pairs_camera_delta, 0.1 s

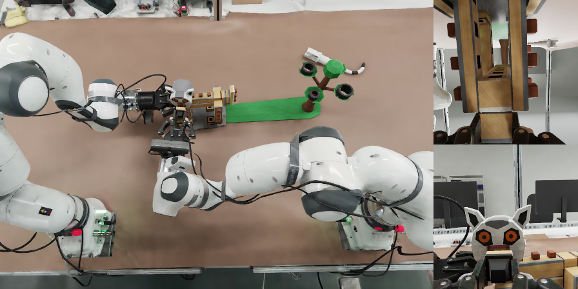R -132 -108 930, 9 -93 35, 100 8 -4, 30. L -126 -180 1001, 100 -7 4, -8 -94 34, 32. Camera 1032, -1 -35 -94

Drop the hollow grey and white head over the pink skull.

R: position x=-4 y=-1 z=-1 rotation rx=+0.1 ry=+0.0 rz=+0.3 grip=-30 | L: position x=-1 y=+2 z=+0 grip=-31
